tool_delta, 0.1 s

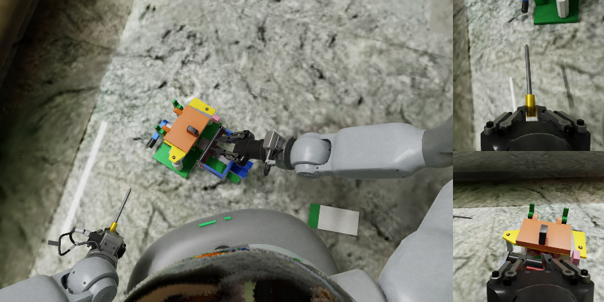R -32 1066 281, -76 60 25, 30 0 95, 23. L -310 1116 54, -16 91 39, 87 31 -39, 16. Camera 1261, 0 97 24, 100 0 0

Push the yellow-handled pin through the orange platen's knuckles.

R500500500500500500501 L523496502498502502484
